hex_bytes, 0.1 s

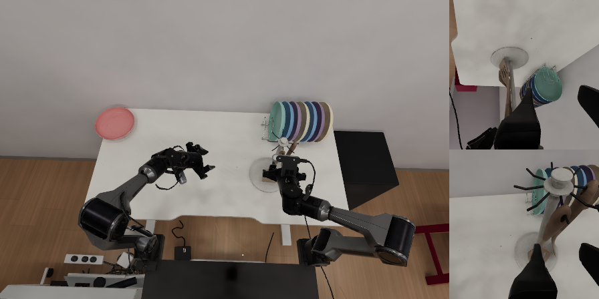R 222 844 370, 7 65 76, 100 0 -9, 49. L -45 881 405, 57 75 35, -41 -10 90, 59. Camera 1141, 2 89 46, 100 -2 0

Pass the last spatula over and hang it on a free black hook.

7FF7FC7FD800800800804800800800800800800677
